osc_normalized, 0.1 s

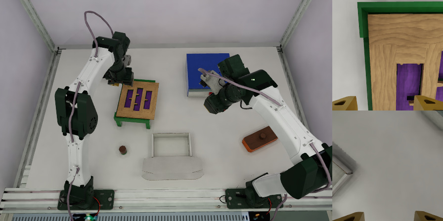R 282 -153 217, 32 29 -90, 67 -74 0, 31. L 429 186 128, 11 -2 -99, -10 -100 1, 38. Camera -168 6 954, 50 0 -87, -1 -100 -1

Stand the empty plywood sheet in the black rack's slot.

[0.000, 0.000, 0.000, 0.000, 0.000, 0.000, 0.35, -0.005, 0.002, -0.021, 0.000, 0.008, -0.003, 0.16]
